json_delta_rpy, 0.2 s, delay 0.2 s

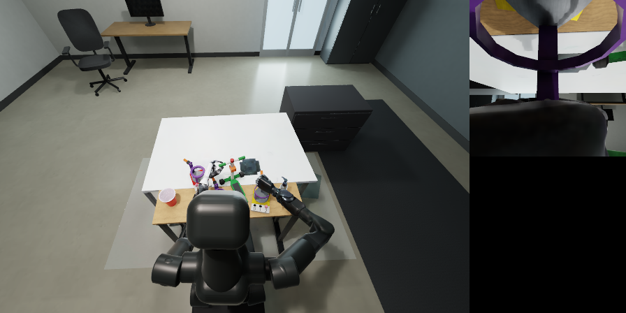R 551 -197 128, 81 1 -58, -2 100 0, 20, tips -54 94 165, -58 134 178, -50 91 113, -69 94 108, -86 95 101. L 577 55 224, 39 -90 -17, 83 26 49, 20, tips -4 119 151, -4 164 160, 16 107 102, 27 112 103, 43 113 105. Camera -95 -35 1141, 63 1 -78, 2 -100 0

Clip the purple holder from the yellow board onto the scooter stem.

{"right": {"position": {"x": 0.0, "y": 0.5, "z": 0.2}, "grip": 0.00}, "left": {"grip": 0.00}}
